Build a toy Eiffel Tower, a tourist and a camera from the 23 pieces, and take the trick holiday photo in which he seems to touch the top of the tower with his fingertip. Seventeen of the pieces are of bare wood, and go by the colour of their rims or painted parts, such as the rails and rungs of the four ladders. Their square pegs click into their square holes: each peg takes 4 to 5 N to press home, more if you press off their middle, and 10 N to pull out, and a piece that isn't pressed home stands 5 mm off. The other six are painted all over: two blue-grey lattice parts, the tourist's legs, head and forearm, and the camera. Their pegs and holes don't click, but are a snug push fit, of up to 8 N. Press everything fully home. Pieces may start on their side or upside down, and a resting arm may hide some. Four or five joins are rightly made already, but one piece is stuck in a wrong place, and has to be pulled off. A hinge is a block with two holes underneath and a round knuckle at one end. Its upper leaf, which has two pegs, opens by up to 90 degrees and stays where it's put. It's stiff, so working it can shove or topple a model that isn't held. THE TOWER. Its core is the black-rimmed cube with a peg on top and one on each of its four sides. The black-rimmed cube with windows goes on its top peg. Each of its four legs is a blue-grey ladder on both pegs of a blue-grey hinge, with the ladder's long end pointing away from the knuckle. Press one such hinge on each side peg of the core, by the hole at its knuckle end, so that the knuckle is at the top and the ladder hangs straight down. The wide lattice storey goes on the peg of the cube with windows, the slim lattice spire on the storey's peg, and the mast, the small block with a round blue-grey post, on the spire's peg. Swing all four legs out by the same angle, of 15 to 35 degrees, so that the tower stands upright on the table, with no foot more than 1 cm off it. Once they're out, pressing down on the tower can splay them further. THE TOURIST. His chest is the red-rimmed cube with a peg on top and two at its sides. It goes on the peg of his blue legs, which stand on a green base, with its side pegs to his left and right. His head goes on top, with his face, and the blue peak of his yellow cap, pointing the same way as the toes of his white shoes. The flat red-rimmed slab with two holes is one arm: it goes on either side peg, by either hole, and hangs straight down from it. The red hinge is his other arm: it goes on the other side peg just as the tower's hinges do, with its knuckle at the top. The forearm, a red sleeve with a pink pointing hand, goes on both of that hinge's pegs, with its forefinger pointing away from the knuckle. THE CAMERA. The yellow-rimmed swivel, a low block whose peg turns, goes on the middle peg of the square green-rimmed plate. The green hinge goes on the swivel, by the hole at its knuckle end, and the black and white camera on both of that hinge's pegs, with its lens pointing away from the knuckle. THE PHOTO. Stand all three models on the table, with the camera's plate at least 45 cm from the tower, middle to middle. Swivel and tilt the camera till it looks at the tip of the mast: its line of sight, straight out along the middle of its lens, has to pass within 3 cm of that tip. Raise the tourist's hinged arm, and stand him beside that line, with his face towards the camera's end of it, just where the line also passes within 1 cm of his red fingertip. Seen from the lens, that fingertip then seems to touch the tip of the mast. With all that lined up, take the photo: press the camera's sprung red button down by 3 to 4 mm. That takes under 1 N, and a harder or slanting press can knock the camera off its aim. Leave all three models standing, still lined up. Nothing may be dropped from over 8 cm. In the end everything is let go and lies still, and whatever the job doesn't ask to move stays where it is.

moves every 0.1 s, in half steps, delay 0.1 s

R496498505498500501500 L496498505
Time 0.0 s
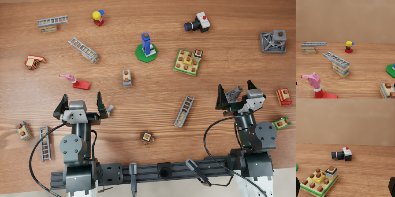C572 R567675317486499599599502514095 L446674308493505600600501507094

R491498511497498502500 L491496511497498502500
R486496522493498505500 L482496520492496503500
R481494528491496504500 L478494525490496502500
R470486533481494508500 L463476531483492504500
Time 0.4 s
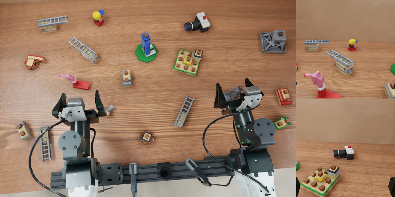C572 R565678320483505598599503516095 L442676310489510599599501511094

R460466537476492512500 L452458536480488506500
R453450535473492514500 L440448532476482507500
R454452529470492513500 L434446524472478509500
R456452518470492513500 L435444511471478508500
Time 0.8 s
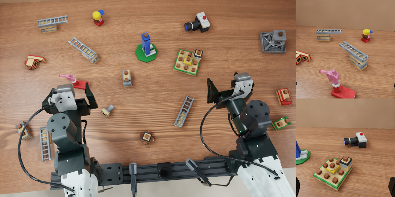C572 R556678325476526594597510523095 L433674315479529593598504521094

R456448514472492512500 L435440504473476507500
R455446505471492508500 L435438494475476505500
R456448499472492505500 L436442488472476502500
R459448490471494501500 L438444477473476499500
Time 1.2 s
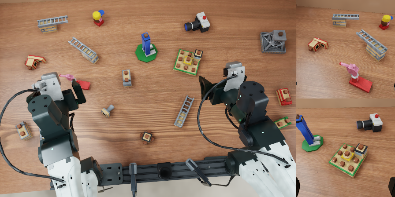C572 R549675324469547582595516526095 L424669313469549581595507531094

R461448483472494498500 L442444472473476497500
R463448472474494494500 L451442464477480494500
R466450465476496490500 L457442459479482490500
R471452454478496486500 L464444447479484488500
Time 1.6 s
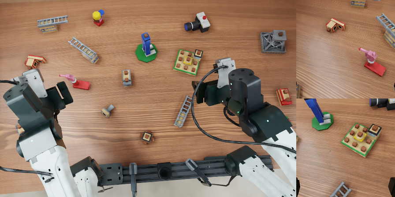C572 R543674316468569565594516530095 L416664305464567564590508543094

R476450448481498484500 L467446442480484485500
R487454470493502490500 L479456466492492491500
R492458471499504491500 L486458469495496493500
R498466462496504488500 L493466459493496490500
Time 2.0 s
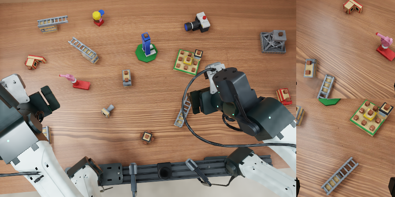C572 R540670307473580554594509533095 L413659295465578551586505551094

R496466459496502488500 L491464455493494490500
R496466481504506495500 L491468477
R501470487506506498500 L496474483502502499500
R504474485504506499500 L502480482501504497500
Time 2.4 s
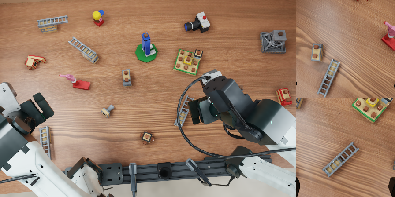C572 R539669299478584549593503536095 L412657287467583545583503556094

R503474483504506499500 L502480482
R501474487506506501500 L501478487503504501500
R500474490507506503500 L502480489
R501474494507506503500 L500480493504504502500
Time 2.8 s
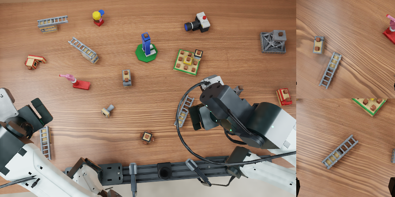C572 R540668295481586547593501536095 L412656283469585543583502556094

R501474494508506504500 L501480494504504502500
R503474493508506504500 L503480493504502502500
R503476493508504504500 L503480491
R502474499508504504500 L502482496
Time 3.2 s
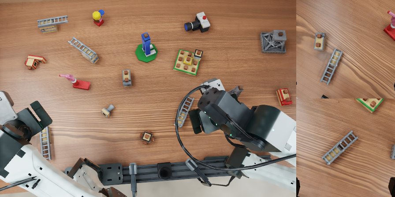C572 R540668292482586547593499536095 L412656281470586541582501557094

R501474504507504507500 L499482503506504501500
R500476507507504507500 L501482504506504501500
R500478507506504505500 L499482506505504504500
R499478506506504505500 L499482506505504504500
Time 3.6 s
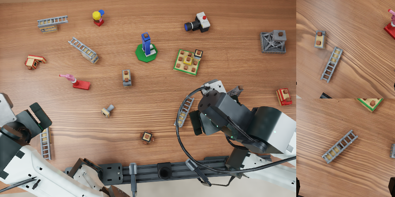C572 R540668292482586547593499536095 L413656280471586542582500557094

R499478506506504505500 L499482506505504504500
R500478507506504505500 L499482506505504504500
R500478507506504505500 L501484504505502504500
R499478506506504505500 L501484504505502504500
